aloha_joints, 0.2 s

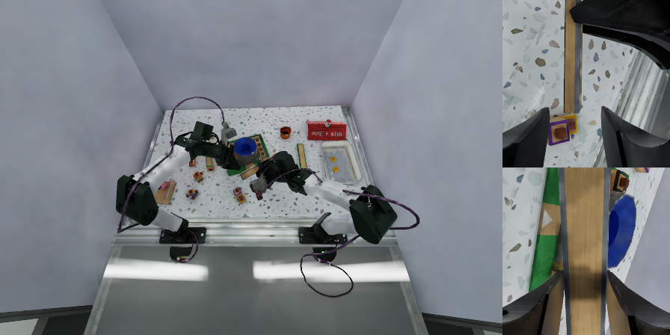R joints 43 70 37 -1 -17 -88, 261 -41 138, 38 76 -53, 45 35 82, 31. L joints -25 83 66 -36 45 5, 252 60 184, 10 -83 -55, -74 -43 51, 38. Camera -208 -47 932, 51 5 -86, 1 -100 -5
[-0.433, 1.449, 1.145, -0.629, 0.786, 0.083, 0.44, 0.747, 1.224, 0.639, -0.019, -0.304, -1.529, 0.36]

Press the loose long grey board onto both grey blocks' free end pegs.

[-0.433, 1.449, 1.145, -0.629, 0.786, 0.083, 0.44, 0.763, 1.220, 0.642, 0.023, -0.331, -1.529, 0.00]
